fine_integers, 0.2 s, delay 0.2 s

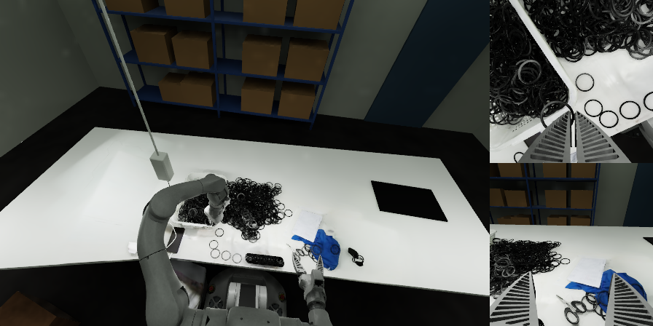R 355 -262 228, 93 -1 -37, -1 -100 1, 119. L 502 241 160, 5 17 -98, -54 -82 -17, 6. Camera -51 35 1280, 68 5 -73, 10 -99 3
35490,-26192,22756,25911,-102,17574,11881,50210,24124,16028,-28380,8485,66,551

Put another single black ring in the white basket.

35490,-26192,22757,25911,-102,17574,11881,52518,28694,15792,-27662,9467,302,0
